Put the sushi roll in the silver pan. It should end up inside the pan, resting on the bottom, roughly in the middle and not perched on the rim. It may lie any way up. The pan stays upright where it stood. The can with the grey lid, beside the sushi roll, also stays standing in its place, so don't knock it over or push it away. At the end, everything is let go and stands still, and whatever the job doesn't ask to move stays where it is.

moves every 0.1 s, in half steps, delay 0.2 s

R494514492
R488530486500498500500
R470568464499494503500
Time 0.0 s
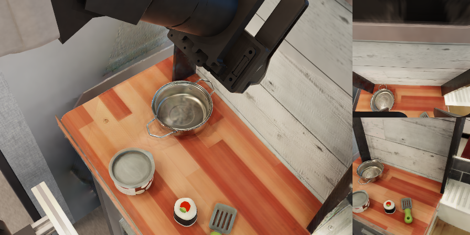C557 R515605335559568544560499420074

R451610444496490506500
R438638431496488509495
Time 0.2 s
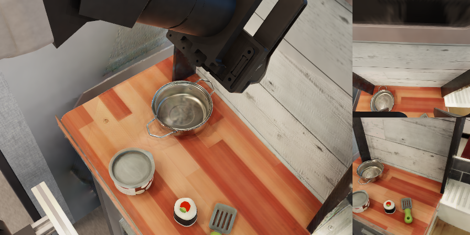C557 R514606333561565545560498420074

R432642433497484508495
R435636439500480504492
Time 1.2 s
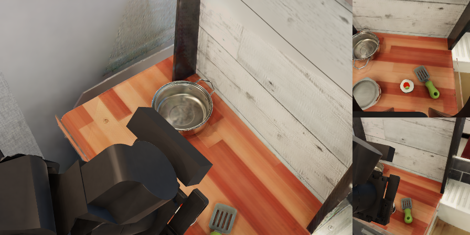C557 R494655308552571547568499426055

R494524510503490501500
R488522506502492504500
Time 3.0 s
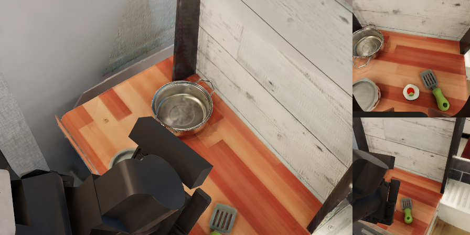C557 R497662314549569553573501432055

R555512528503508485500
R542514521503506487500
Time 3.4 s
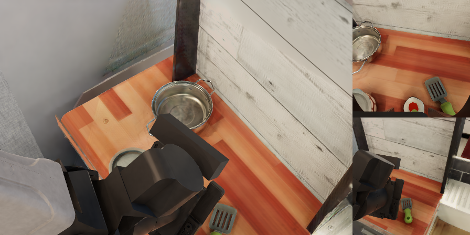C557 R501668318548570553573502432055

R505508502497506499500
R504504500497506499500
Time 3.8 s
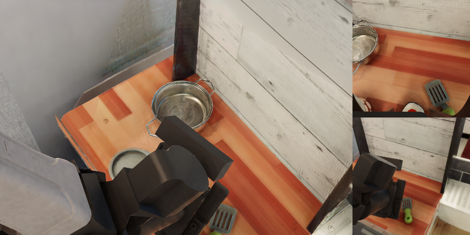C557 R502670319548570553573502432055

R505500497497506499500
R503502496497506499500
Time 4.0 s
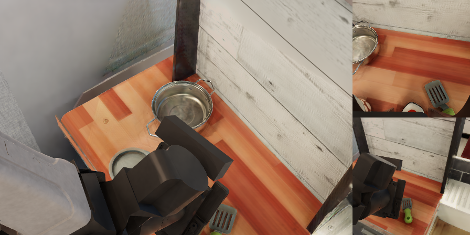C557 R502670319548570553573501432055

R503502496497506499500
hold
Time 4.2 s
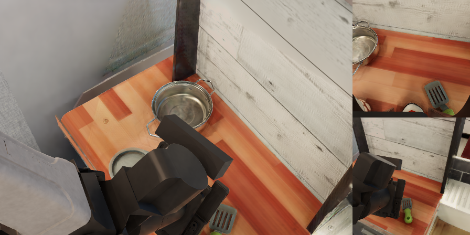C557 R502670319549570553573501431055

hold
hold
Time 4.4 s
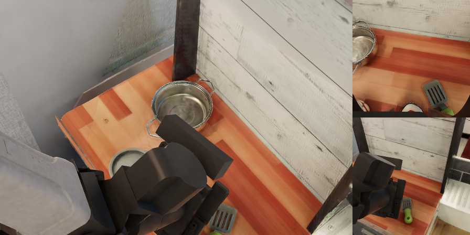C557 R502670318550570552572500430055

hold
R498500501501500502460
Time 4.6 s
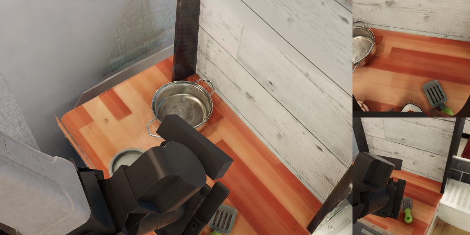C557 R502670318550570551571500430055

R498500501501498502460
R498500501501498502460
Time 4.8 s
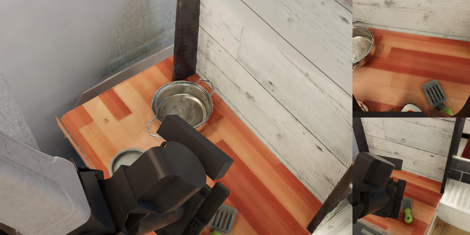C557 R502670318550570551571500430041

R498500501500498500478
R498500501500498500479
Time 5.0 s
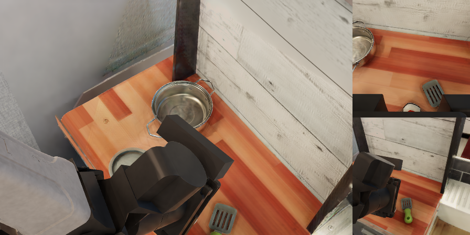C557 R502670318550570551571500430022

R498500501500498500479
R498500501500498500479
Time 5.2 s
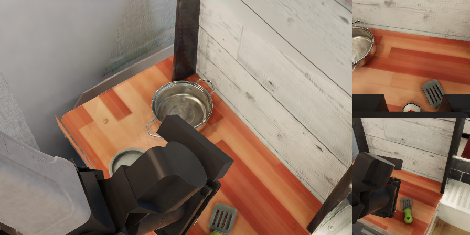C557 R502670318550570551571500430022

R498488501
R498478501
R500450518
R502424535
R507418575502496499490
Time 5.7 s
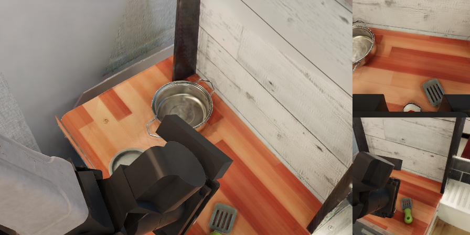C557 R501669318550570551571500430022

R510426603504496498490
R504454617504496500490
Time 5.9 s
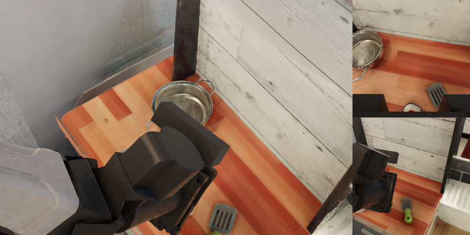C557 R502662324549568554574499433022

R502474618503496501490
R509486619504498498490
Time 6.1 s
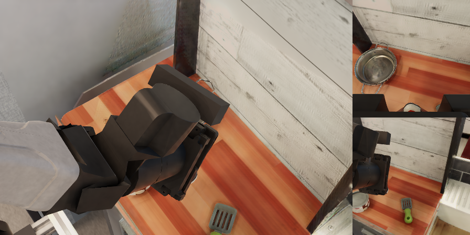C557 R501657335546567559579500438022

R521478629511498490490
R531472623515500486490
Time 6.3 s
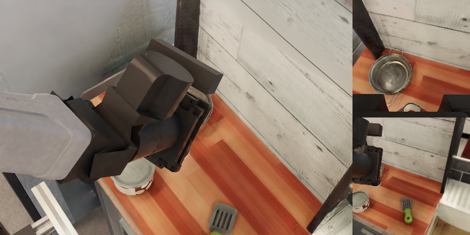C557 R498660343540571558581502442022

R536470614519502484490
R536474585517504485490
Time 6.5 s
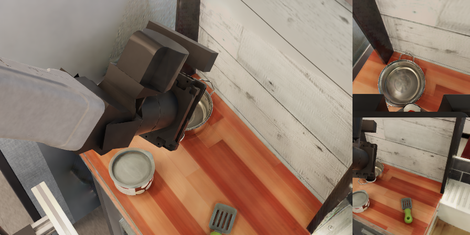C557 R498661352539570560583501445022

R532478562514504488490
R527478540512504489490
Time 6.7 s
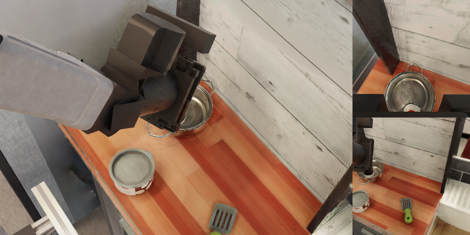C557 R499661358539568562584501446022

R525474532511504490490
R523472528511504490490
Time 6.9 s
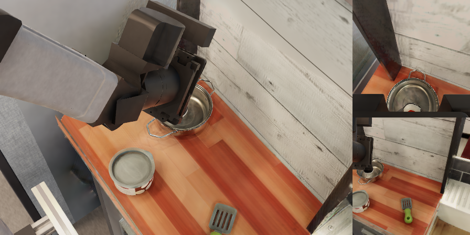C557 R499662360540567562584501445022

R520472526510504493490
R519474524508504494490
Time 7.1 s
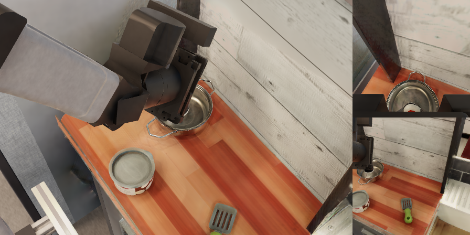C557 R500661360541566563584501445022

R518476522506504495490
R516480519506504495490
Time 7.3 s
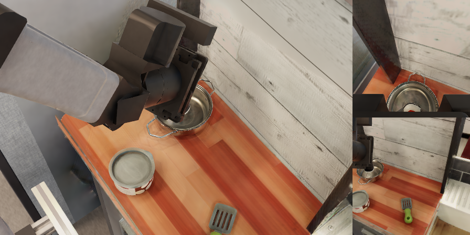C557 R500661361541566563584501445022

R511486512504502495490
R504498503
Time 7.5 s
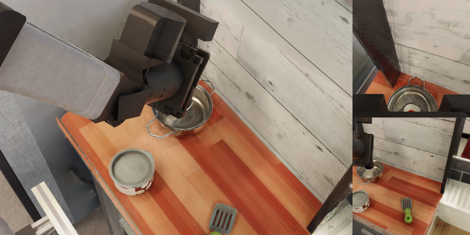C557 R502659363543563564583500444022

hold
hold
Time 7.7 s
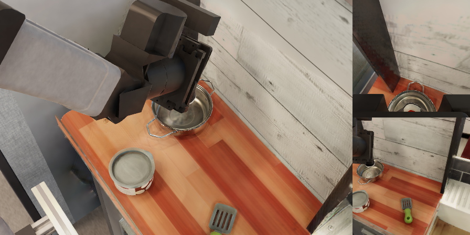C557 R502658363544562565583500444022

hold
hold
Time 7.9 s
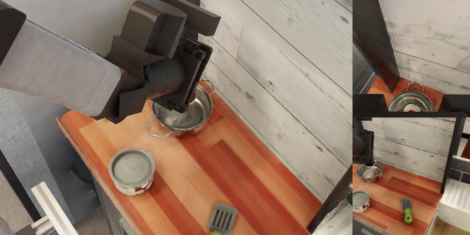C557 R502658363544562565583500444022

hold
R503504505504500498490
R506508512507500496490
R505526511505500497490
R503544505
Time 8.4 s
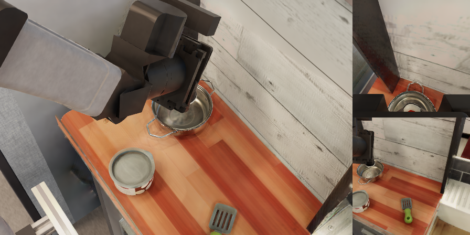C557 R503658364544561565583500444022

R495552496
R491556487498500501490
